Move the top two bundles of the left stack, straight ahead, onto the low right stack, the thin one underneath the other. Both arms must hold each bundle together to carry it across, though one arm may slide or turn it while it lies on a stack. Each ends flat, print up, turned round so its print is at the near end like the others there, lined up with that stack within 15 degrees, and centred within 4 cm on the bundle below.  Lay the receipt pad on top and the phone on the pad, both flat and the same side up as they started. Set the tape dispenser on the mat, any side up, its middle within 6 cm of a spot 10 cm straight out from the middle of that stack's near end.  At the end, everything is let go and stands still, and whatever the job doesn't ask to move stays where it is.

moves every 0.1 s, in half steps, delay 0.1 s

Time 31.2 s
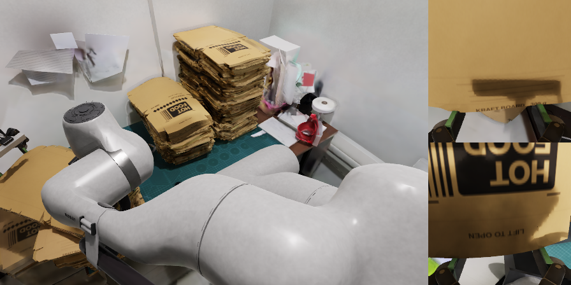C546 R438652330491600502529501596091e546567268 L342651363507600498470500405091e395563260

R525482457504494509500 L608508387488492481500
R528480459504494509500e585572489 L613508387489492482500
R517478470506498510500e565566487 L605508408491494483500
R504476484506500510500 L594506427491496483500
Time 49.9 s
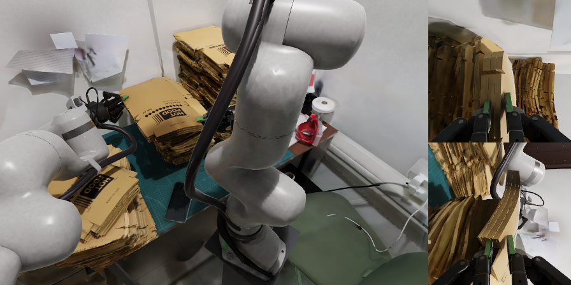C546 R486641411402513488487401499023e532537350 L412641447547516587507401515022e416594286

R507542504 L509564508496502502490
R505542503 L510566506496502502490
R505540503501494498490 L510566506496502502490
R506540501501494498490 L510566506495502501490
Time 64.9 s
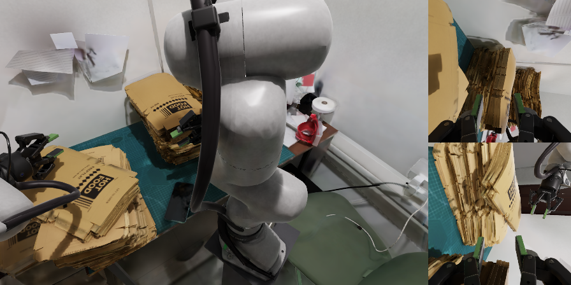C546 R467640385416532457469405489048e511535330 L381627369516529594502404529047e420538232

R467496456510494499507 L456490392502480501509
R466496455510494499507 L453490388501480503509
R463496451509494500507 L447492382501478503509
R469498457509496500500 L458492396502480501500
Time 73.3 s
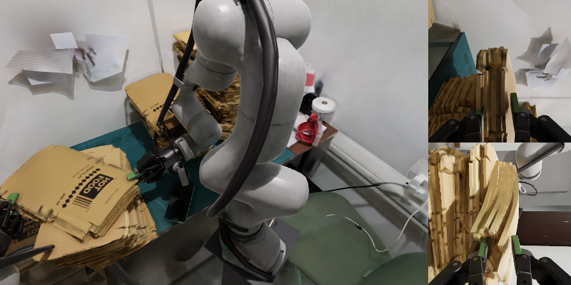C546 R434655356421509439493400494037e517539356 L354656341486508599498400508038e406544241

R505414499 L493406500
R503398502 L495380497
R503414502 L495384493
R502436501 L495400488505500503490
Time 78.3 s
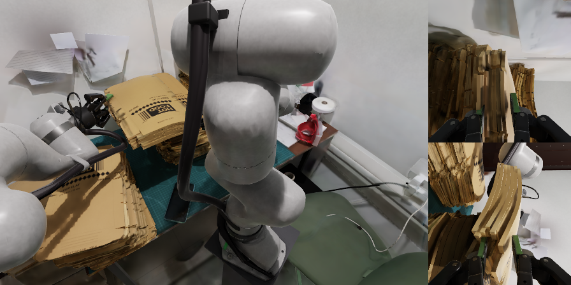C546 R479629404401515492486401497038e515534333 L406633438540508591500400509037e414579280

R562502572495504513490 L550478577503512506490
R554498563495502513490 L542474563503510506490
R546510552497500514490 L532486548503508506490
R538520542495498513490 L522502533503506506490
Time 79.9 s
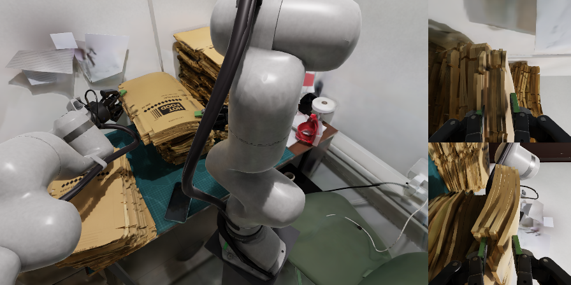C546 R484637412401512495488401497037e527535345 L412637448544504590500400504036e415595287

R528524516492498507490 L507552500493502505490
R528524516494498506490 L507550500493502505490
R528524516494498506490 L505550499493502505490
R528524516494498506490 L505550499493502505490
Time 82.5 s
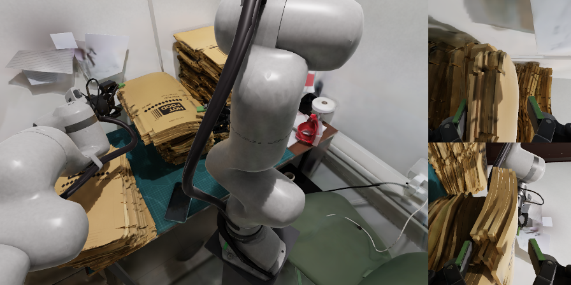C546 R485637411401510494490400500080e528536346 L412636449543520588508402518081e418593287

R520500472 L464508470
R528502459 L452502463
R531502453 L450494462
R530502455 L460492466505504499500
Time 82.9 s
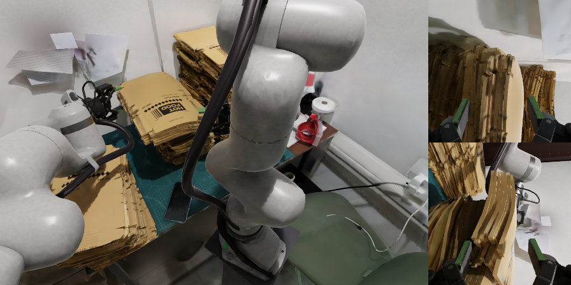C546 R487637408400508494492400502080e529536346 L406638446541523588508403521081e417590286

R523500465506500497500 L475492474505506499500
R521500468509500496500 L485492478505506499500
R518500469509498496500 L489492482505506499500
R518498469508498493500 L491492483507506500500
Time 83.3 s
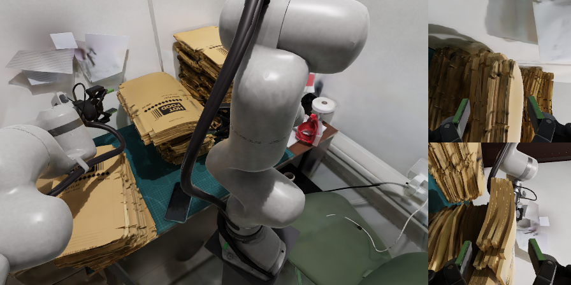C546 R490637404400506494494400503080e530536345 L402638442542523588508403522081e415587284

R518498469508498493500 L488492484507506500500
R518498469508500493500 L486492485507504500500
R518498469510500494500 L486490485507504500500
R517500470509500496500 L487490486507504500500
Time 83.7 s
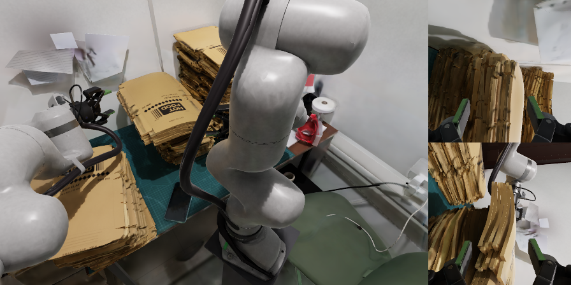C546 R491637402400507494493400503080e530536345 L399638441542523588508403522081e414585283

R514500476509500496500 L494488490507506500500
R511500481507500495500 L500488493507506500500
R507500483507498495500 L500488496507506500500
R507500483508498493500 L502490497507504500500
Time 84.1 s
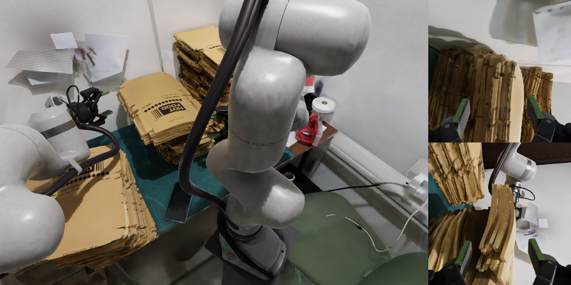C546 R492637401400506494494400503080e529535344 L399638440542523588508403522081e414584283

R507500483508498493500 L502490497507504500500
R507500488507500495500 L499492497507504500500
R503498490505500496500 L500492500505502499500
R499500495 L500494500
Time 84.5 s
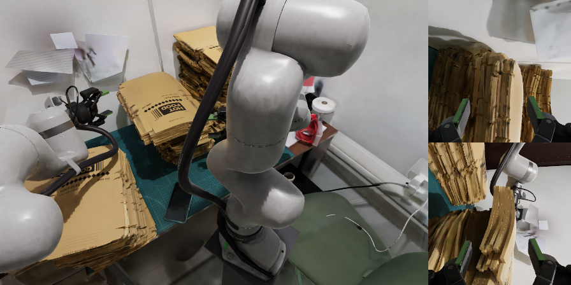C546 R493636399401509494491400500080e528535342 L398637439544521587509402519081e413584283

R498500496 L501496503
L503496502
hold
hold
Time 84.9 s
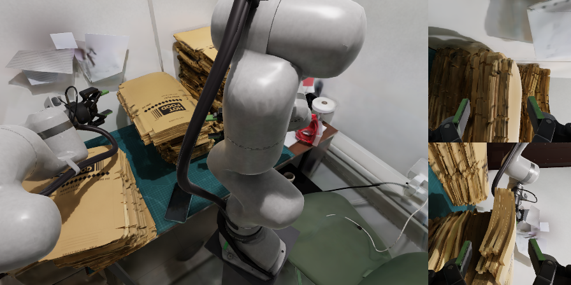C546 R492636399401510494490400500080e526535341 L399637439544520587508402518081e413584282

R501502503
R501502503
R501502503
R501502503
R501502503
R501502503
R501502503
R501502503
R501502503
R501502503
R501502503
R501502503
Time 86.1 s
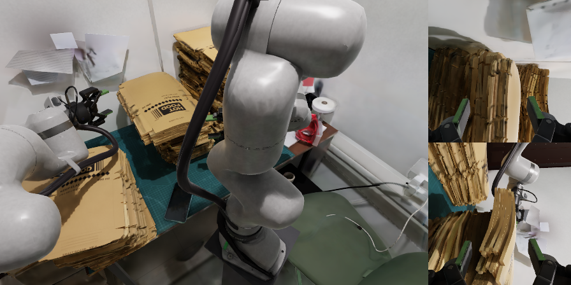C546 R492636399401509494491400500080e526535341 L399637439544520588508402518081e413584282

R502500504
R502500504
R502500504
R502500504
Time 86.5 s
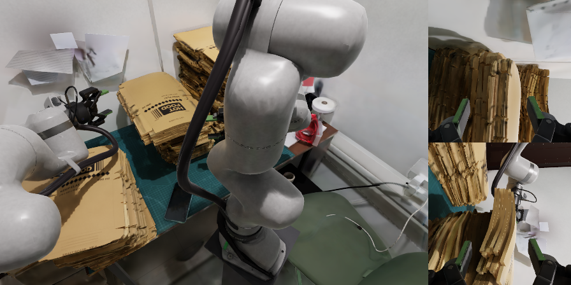C546 R493637399401509494491400500080e527535342 L399637439544520588508402518081e413584282

R502500504
hold
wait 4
R490502497500498493480 L512502484500500500484
R483504493502496485480 L522502466500502500484
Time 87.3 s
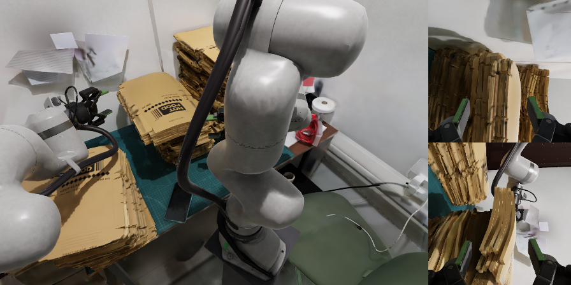C546 R493637399401509494491400500070e526535342 L399637439544520588508402518072e413582282

R475506488501494478462 L533502450500502500469
R465504485502492471478 L537498438498504499484
R461502480503492467461 L539496432498504499469
R457502478502494464478 L540494431498504499484
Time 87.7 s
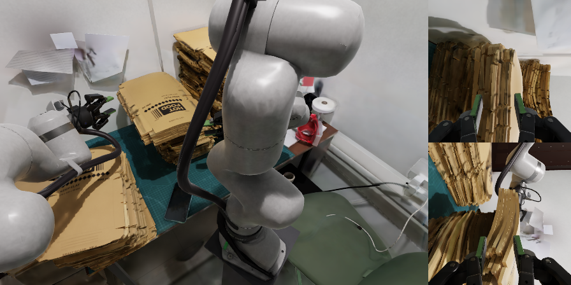C546 R490638399402517490483402497030e522535338 L404638432544520587509402518040e414575278

R457504475500496463462 L538494430500504500470
R457504475500498463478 L538496430501504498484
R464502482500502472482 L537496431501506498470
R473502487500504479500 L537496431501506498484
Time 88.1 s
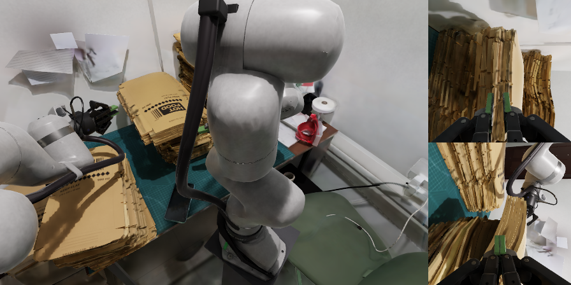C546 R486638396406530485470405495000e514535332 L410638423545521587510402519008e416567273

R482502492501508487500 L525492452502506497485
R484502496500508493500 L512490470
R479500509499508495500 L514488492
R473500519499508495500 L518490508
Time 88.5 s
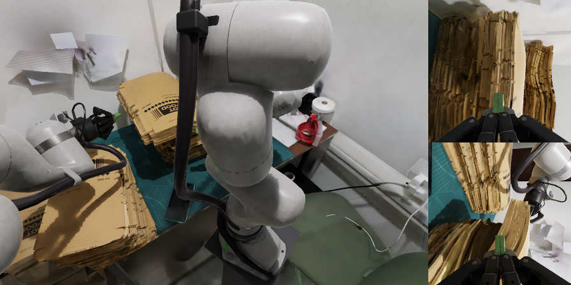C546 R486638396406532486468405494000e510535328 L413638418546522586510402519001e417563270

R469500526499506495500 L526492519
R467498530499504495500 L529494526
R483496538 L528494536
R498494547 L522496550
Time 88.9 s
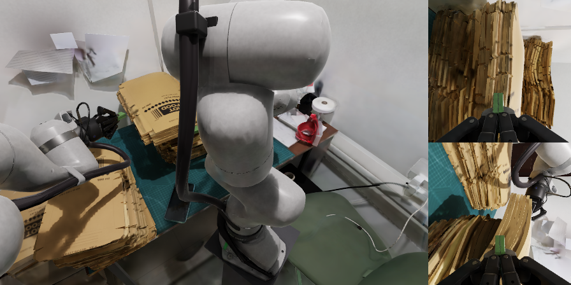C546 R482639399407534488467406495000e510535329 L418638419547520586509402518001e418563270

R508492558 L518496561
R515494566 L518500570
R519496571 L515506575
R520496569 L512510571
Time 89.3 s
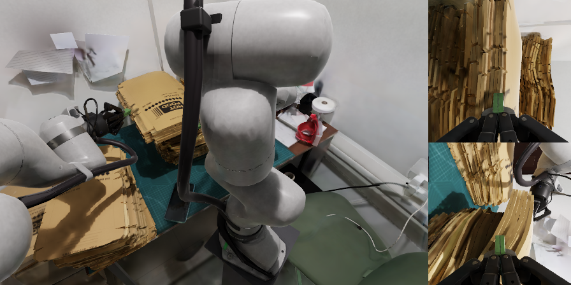C546 R484639406407535489465406494000e513535332 L422636423547521586511402518001e420565272

R518496561 L513512570
R515498546 L512512560
R515498538 L512514555
R513498533 L512514551
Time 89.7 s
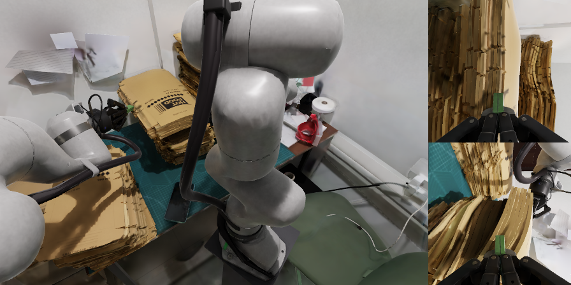C546 R486639411407534489466406494000e517534336 L423635427546520586510402517001e420567274

R513498533 L515514550
R513498533 L517514551
R515498534 L517514551
R514498531 L518514549
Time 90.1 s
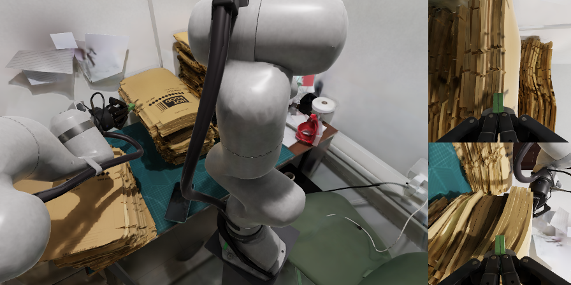C546 R487639414407534489466406494000e519534339 L424635430546520587510402517001e421569275

R511498525 L516514544
R508500518 L514514540
R505500515 L512514535
R505500512 L511514534
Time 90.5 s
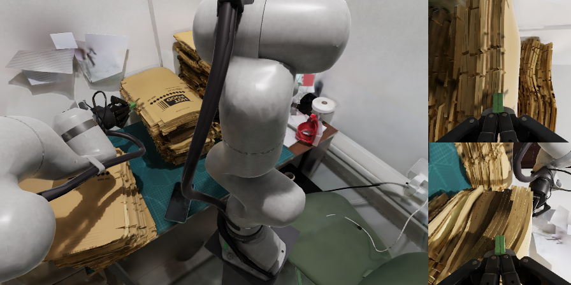C546 R487639415407534489466406495000e520535340 L425635431546520587510402517001e421570276

R506500510 L512514532
R504498509 L512514532
R503500506 L510514531
L509514528
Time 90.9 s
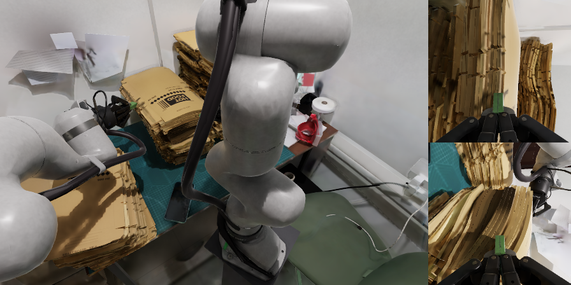C546 R488638417407534488466406496000e521535341 L425635432546519587509402517001e421571277

L508514526
L507514525
L507514525
L507512525
L507512525
L507512525
L507512525
L507512525
L507512525
L507512525
L507512525
L507512525
L507512525
L507512525
L507512525
L507512525
L507512525
R516496493500500500515 L493502500497502501522
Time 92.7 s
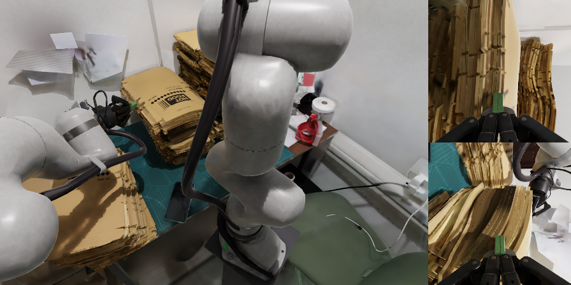C546 R488639417407534488466406496001e522535341 L425636432546519587509402517001e421571277

R534494489500500500515 L482490476497502501522
R550492485500500500513 L468480452497502501521
R551498488 L470480451498502499508
R551494488500500500515 L463466433500502500523
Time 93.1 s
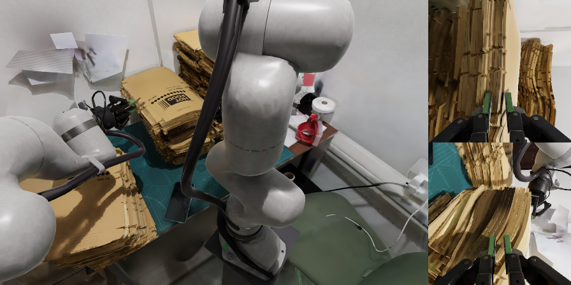C546 R493638416407535488465406497015e522535341 L423636429545521587508402519023e420568275

R552488486502498501515 L458456421502504501523
R556484483502498504514 L452446410503506502521
R545484486 L462454425503506502509
R547484486503498506515 L461454420502506501523
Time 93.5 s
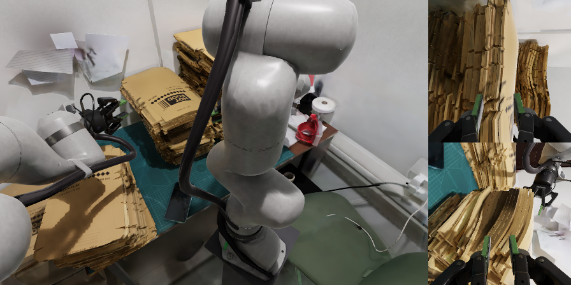C546 R500638414407536489464407498030e524535341 L417631420544521587508402519046e419561269

R549486482504496505515 L463454416502506501523
R554486482504496505514 L460454413502506501521
R545486486503496506500 L465458425503506502508
R540488486505496507515 L468460431503506502522
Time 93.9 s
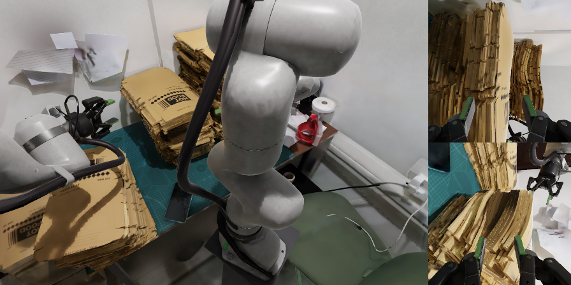C546 R507636413408537489463407498046e525535341 L412627410544521587508402520069e418554261

R535490488505496507515 L473464438503506502523
R532492488505496507514 L475466447503508502522
R531492490505496507500 L477468452503508502509
R528492491504496509500 L478470458503506502500
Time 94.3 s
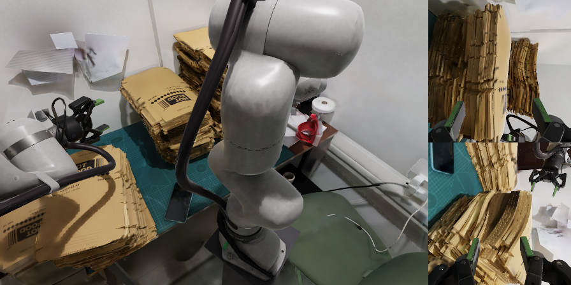C546 R510636412408538489462407498060e525535341 L409624404545521587508402519091e418550256

R524494491504496509500 L480472463502506501500
R521494491504496509500 L482474467502506501500
R520496493504496509500 L483474469503506499500
R520494493504494509500 L482474471503506499500
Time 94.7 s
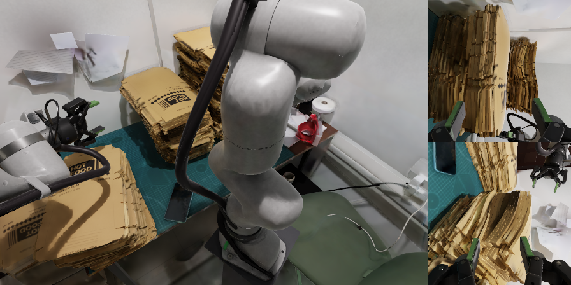C546 R512635411408537489463407498060e526535341 L408623401544521587508402520091e418548253

R520494493505494507500 L482474471503506499500
R517494494505496507500 L484474475503506499500
R513496494504496509500 L488476481503506499500
R511496493504496509500 L490478485503506499500
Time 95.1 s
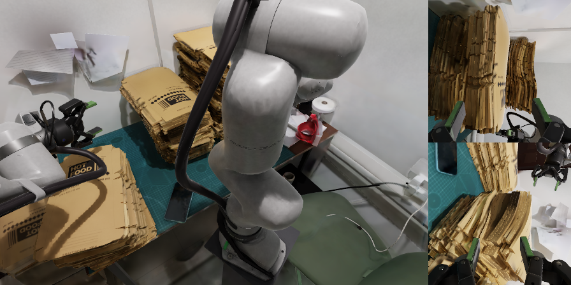C546 R514635411408538489462407498060e527535341 L407622399545521587508402519091e418547252

R509496492504496509500 L491480488
R509498492505496507500 L489480487
R509498496503496506500 L489480487
R505500499 L490482490
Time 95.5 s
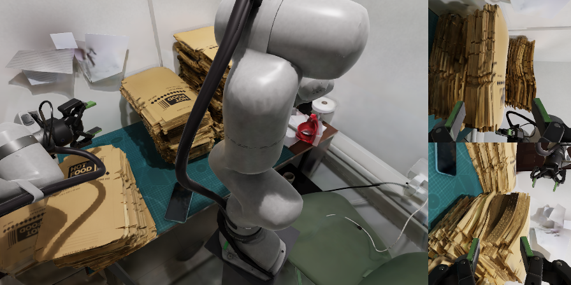C546 R514635410407536489465407496060e528535341 L407621398546520586509402518091e417547252

L493488492
L498494496
hold
hold
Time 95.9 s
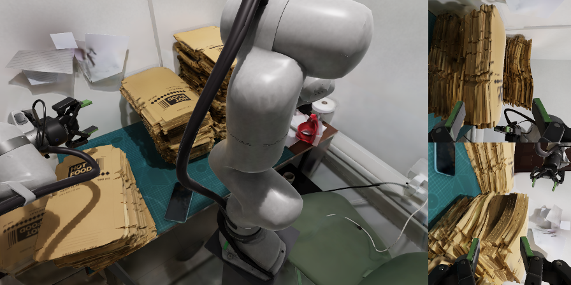C546 R515635410407534488466406496060e529535343 L406620397547520586509402518091e417546251

hold
hold
hold
hold
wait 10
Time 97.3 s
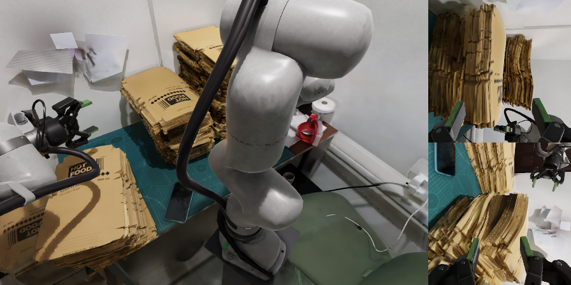C546 R515635411407534488466406495060e529535342 L406620397547520586508402518091e417546250

hold
hold
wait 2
R502506497e500500500
R511516493500498493500e500500500
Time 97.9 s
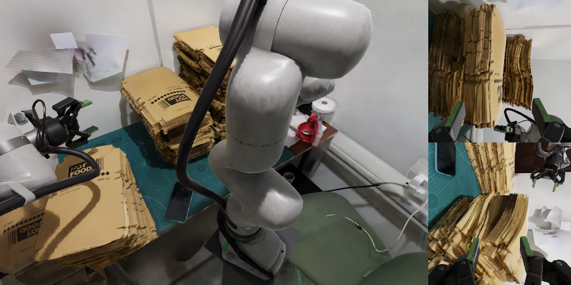C546 R515635410407534488466406496060e529535342 L406620397547520586508402518091e417546250

R524534486502494485500e502500501
R543556481503488474500e506500501
R562574476506482465500e508502502
R580586472509476459500e511502504
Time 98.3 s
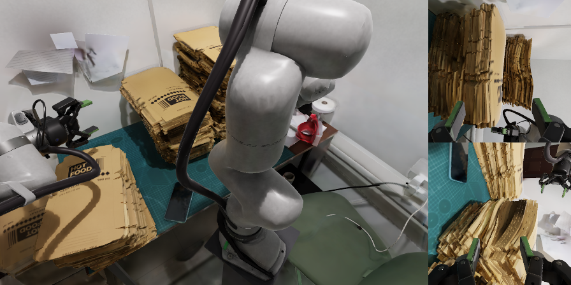C546 R521643405414547480453412493060e529535342 L406620397547520586508402518091e417546250

R599594471511470453500e514502508
R620598476514464448500e516504512
R639598483517458445500e519504515
R655592492518450444500e522506517
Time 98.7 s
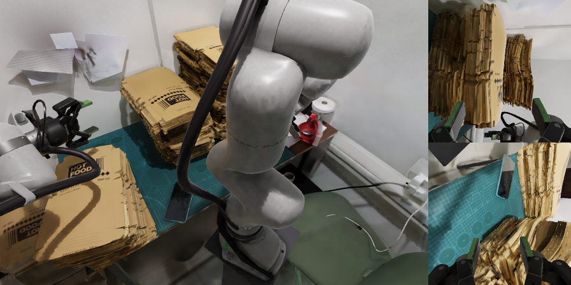C546 R537655400433569471434428480060e529535342 L406620397547520586508402518091e417546251

R666582503520444445500e527506522
R674572519520436445500e529508526
R676560538521432447500e531508531
R672548557522426450500e532510537
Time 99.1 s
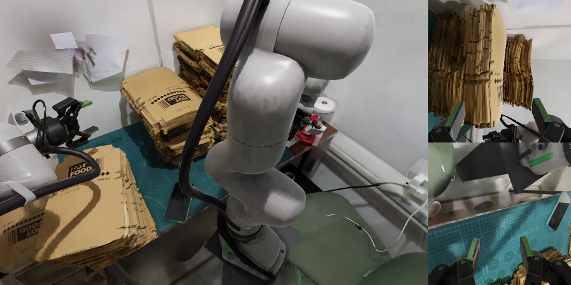C546 R564665399472589464424456451060e530535342 L406620397547520586508402518091e417546251

R664534575520424454500e533510539
R651522591518422457500e532512541
R634512604516420461500e532512541
R613506613514420467500e530512540
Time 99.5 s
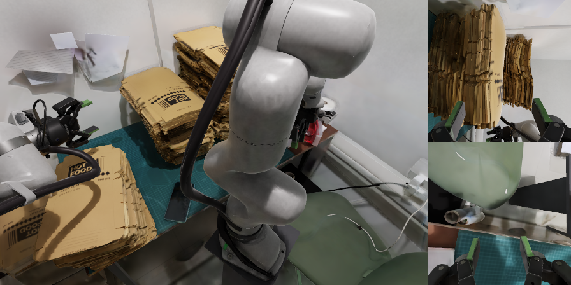C546 R588667409512595471442483420060e531535344 L406620397547520586508402518091e417547251

R589502615511424472500e527512541
R569500613509428475500e526512540
R552500606507434479500e524512539
R538502595505440482500e520512537
